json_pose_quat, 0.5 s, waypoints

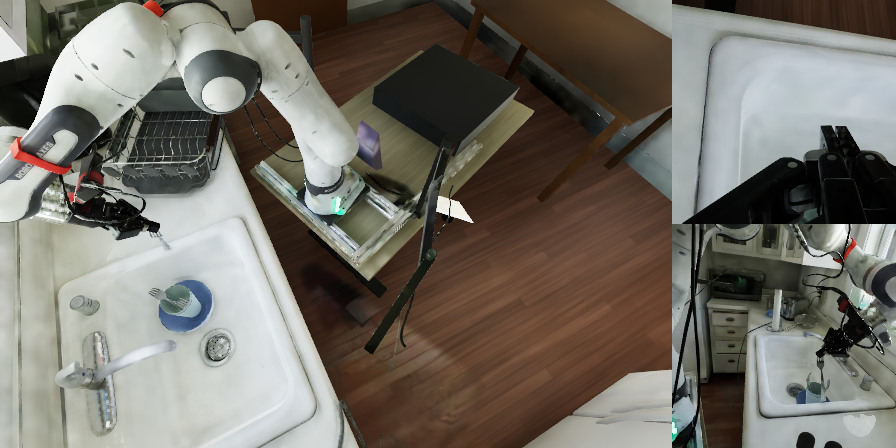R 463 -127 206, -53 38 -75, 32 92 24, 5. Camera 408 464 904, -34 -34 -87, -71 71 0
{"arm": {"position": [0.463, -0.127, 0.206], "rotation": [0.308, -0.114, -0.929, -0.168], "gripper": 0.005}}

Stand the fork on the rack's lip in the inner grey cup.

{"arm": {"position": [0.522, -0.102, 0.178], "rotation": [0.318, -0.136, -0.876, -0.335], "gripper": 0.000}}
